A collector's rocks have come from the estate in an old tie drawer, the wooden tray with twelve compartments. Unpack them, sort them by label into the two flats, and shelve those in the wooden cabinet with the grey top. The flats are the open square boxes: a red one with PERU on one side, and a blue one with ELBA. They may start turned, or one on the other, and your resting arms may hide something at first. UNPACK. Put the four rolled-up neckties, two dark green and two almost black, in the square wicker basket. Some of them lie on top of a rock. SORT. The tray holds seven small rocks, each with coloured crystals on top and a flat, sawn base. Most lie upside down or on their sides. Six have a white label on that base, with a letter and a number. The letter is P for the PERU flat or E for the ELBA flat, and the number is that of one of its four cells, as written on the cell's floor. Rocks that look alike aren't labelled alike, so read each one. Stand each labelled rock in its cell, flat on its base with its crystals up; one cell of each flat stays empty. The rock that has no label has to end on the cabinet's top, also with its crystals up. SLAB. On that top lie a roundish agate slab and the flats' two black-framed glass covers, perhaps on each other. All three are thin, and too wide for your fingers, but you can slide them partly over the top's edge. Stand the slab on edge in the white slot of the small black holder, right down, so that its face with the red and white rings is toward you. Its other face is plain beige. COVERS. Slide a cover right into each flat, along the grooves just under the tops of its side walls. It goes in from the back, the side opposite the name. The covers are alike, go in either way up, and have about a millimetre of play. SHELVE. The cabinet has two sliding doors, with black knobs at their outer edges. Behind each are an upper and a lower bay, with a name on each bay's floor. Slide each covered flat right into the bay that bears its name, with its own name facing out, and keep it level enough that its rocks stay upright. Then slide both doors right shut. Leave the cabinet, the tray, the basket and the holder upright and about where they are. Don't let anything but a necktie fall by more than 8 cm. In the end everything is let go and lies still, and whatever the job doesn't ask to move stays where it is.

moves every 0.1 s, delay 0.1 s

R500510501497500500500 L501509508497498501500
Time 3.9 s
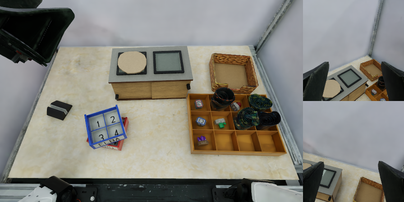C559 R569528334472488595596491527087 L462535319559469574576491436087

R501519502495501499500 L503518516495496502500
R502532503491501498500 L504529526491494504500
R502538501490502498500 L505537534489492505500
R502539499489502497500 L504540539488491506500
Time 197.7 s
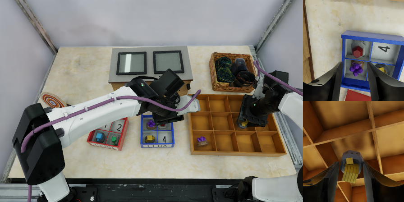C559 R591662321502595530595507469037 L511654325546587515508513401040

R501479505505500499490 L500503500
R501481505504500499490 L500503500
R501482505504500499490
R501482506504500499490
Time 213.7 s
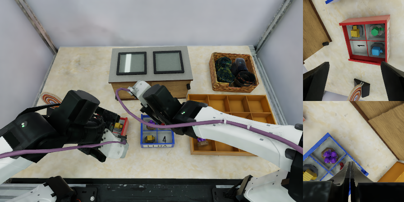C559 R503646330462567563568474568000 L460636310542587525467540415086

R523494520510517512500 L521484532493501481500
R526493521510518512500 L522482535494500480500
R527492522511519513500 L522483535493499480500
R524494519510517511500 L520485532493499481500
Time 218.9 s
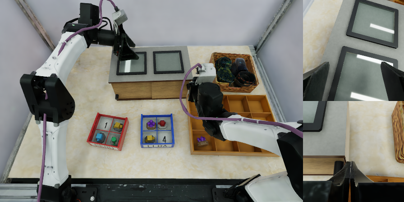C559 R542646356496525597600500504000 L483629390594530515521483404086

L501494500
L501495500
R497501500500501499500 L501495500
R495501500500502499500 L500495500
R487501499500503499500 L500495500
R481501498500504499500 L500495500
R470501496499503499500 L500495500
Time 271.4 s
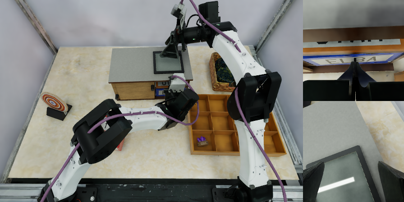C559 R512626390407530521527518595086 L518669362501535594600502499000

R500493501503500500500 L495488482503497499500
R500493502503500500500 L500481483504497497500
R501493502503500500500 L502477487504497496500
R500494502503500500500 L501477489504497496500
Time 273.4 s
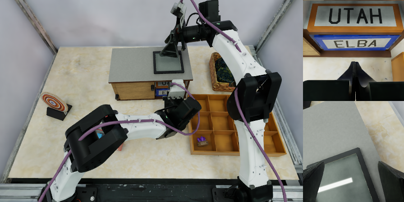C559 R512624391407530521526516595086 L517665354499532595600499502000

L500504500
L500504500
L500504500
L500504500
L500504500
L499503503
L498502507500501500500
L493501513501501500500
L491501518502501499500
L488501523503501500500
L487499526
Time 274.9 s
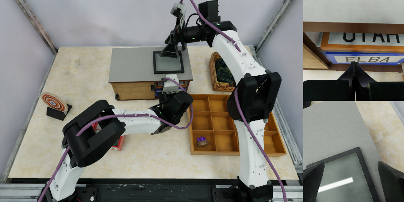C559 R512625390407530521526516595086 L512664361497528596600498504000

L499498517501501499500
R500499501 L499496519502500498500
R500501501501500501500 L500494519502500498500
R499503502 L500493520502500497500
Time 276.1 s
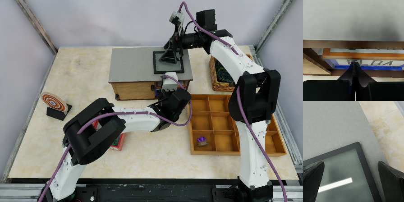C559 R511632390407529521526515595086 L511665363496529596600501504000

R500507500 L505499495501502498500
R500506500 L507502485500503499500
R500506499497500500500 L505500472499503499500
R499506497496500500500 L503499460499503499500
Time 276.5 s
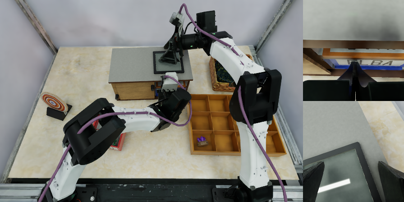C559 R511632390407528522526513596086 L510666363496529596600501504000

R499507493495500500500 L494491454499503499500
R498508490495499500500 L489477454500502496500
R498509488494499500500 L474469467501500495500
R497509488494499500500 L463469480501499495500
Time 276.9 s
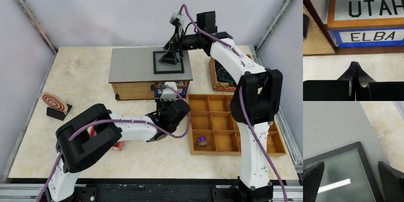C559 R511632389407528521526514596086 L508665351501532595600502499000

R497510489494499501500 L460478486501499497500
R498510488494499501500 L458486492
R498510488494499500500 L458489495499501498500
R498510488494499500500 L457489495499503498500
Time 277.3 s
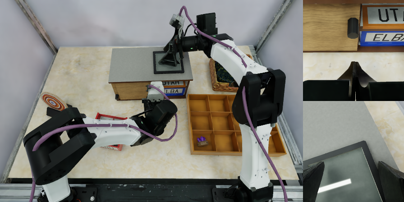C559 R511632387406528521526513596086 L494660348498532595600500502000

R498510487494499500500 L458488495499504498500
R498510486494499500500 L459490495500504498500
R498511486493499500500 L460493494499505498500
R498511486493499500500 L460498494499505499500
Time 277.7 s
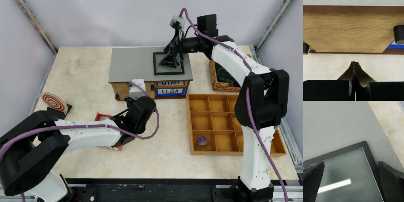C559 R511632384406528521525513596086 L479658349498533594600499503000

R498512486493499500500 L460500494499505499500
R499512486493499500500 L462500494500505499500
R499512485493499500500 L463503495500506499500
R499513485493499500500 L463505496500506499500
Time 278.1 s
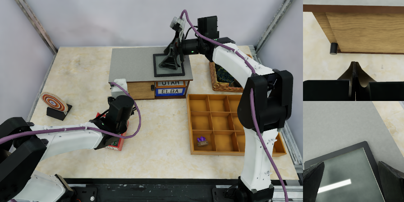C559 R511631382406527521525513596086 L463659349497535594600499504000

R498513485492499500500 L467505497501506499500
R498514484492499499500 L476507502501505500500
R498514483492499499500 L485508506502505500500
R499515486492500499500 L495505506502505499500
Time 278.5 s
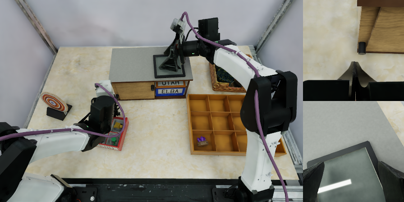C559 R511631379406527520525513596086 L452661350497536593600499504000

R499515486492500499500 L500511507501505500500
R500515488493500499500 L503513507499505501500
R500515489493500499500 L504511506500504501500
R500515489493500499500 L504506509500503500500
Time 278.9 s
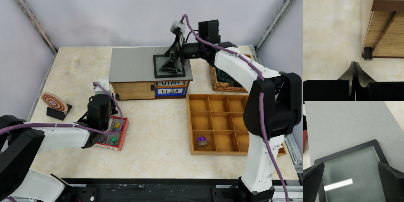C559 R511631376406527520524513596086 L450667352497538592600501503000

R500515489493500499500 L507497513502503499500
R500515489493501499500 L508494515503503498500
R500515491493501499500 L508493513503503499500
R500515491493501499500 L507494510503503499500
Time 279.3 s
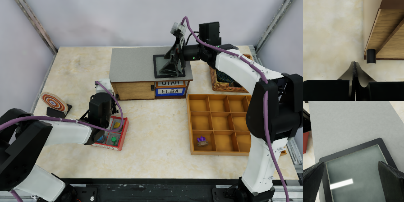C559 R511631373406527520524513596086 L450668355497538592600501503000

R500515490493500499500 L506494509503503499500
R500515490493500499500 L506494509503502499500
R500515489492500499500 L506494507503502499500
R500516490492500499500 L507493505502502499500
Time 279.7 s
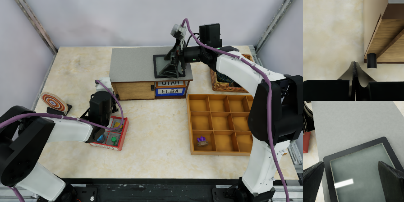C559 R511631371406527520524513596086 L450668357497538592600501503000

R500516492492501499500 L507493504503502499500
R500516494492501499500 L507493504502502499500
R500515495492501499500 L506494503502502499500
R500515496492501499500 L506494503502502499500
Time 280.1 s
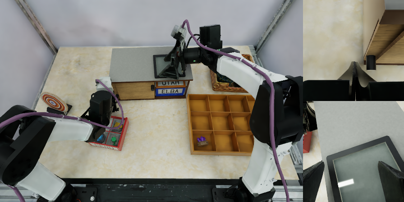C559 R511631370406527520524513596086 L450668358497537593600501503000

R500516496492500499500 L505496501
R500515496493500498500 L505497501
R500515496493500498500 L504497500
R500515496493500498500 L503498500
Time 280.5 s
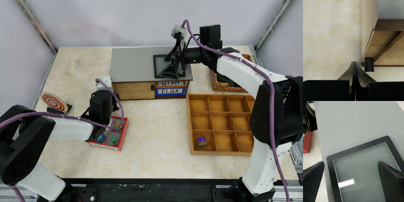C559 R511631370406527520524514596086 L451667358498537593600500502000

R500514496494500499500 L501498500
R500513497494500499500
R500513497495500499500
R500513497495500499500
R500512497495500499500
R500512497495500499500
R500512497495500499500
R500512497495500499500
R500512497495500499500
R500512497495500499500
R500512497495500499500
R500512497495500499500
R500512497495500499500
R500512497495500499500
R500512497495500499500
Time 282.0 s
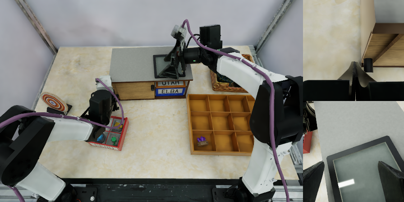C559 R511631370406527520524514596086 L451666358499536593600500501000

R500512497495500499500
R501509497495500499500 L503501500
R502507497495500498500 L506501500
R504501498496500498500 L513502501500499501500
R506496498497500498500 L518502502
R507490501498499498500 L524505502499497501500
R507485504 L530509501497497501500
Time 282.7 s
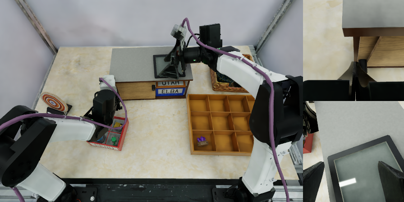C559 R511630370406528519524517596086 L456665359499534594600501500000

R506481513 L538510501497497500500
R506478519503498500500 L542511499497497499500
R504478526506498501500 L543514497496497499500
R504479531509498501500 L543514497496497499500
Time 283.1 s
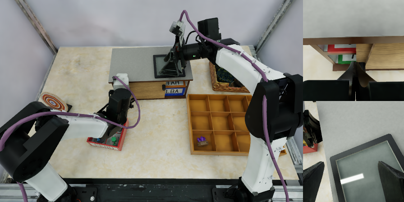C559 R510629372406532514523526594086 L470663360500533594600502500000

R506480526511499501500 L528515497495497500500
R507481527512499501500 L526516497495496500500
R508482528513499501500 L527517497495496500500
R509485531514499502500 L533517497495497500500
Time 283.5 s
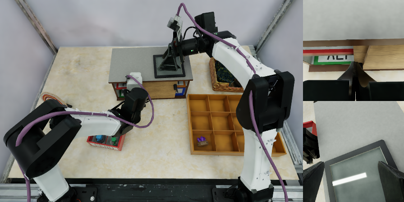C559 R509629376406532512521529593086 L481662360499533594600501500000

R510488530515499502500 L535516498496498500500
R511493524515499502500 L524516497496498499500
R511497523515499501500 L516516497497498499500
R511501520514499500500 L503516497497497501500
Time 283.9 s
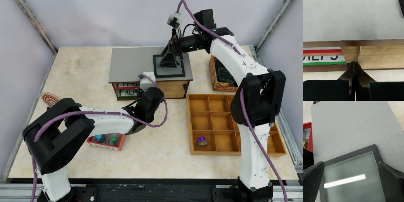C559 R509629379405530509518527595086 L493662360502533594600498498000

R511506520513500500500 L498516498497496502500
R511509518512500499500 L497516498497497502500
R511512518511500499500 L496515498497497502500
R511514517510500498500 L492514495497497502500
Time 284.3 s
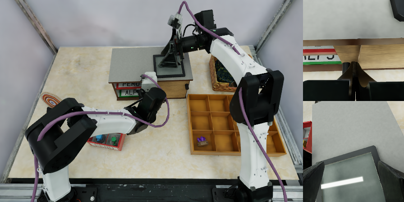C559 R509630380404527507513523596086 L493663360502533594600498499000

R511515518510501498500 L488513492497497502500
R511514518509502497500 L483507484497497502500
R511514517507503496500 L478502476496498502500
R511514515506503496500 L475495468496502503500
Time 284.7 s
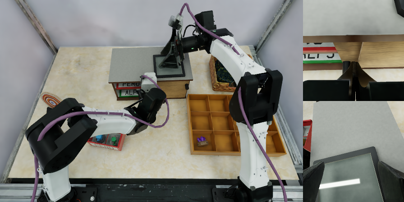C559 R509630380403525505511520597086 L492664358502535594600498499000

R511514513505503496500 L474487466497505504500
R511514508503502496500 L474490468496512505518
R511515504501501497500 L476496468495519508518
R511516501500500497500 L476503469493525510516
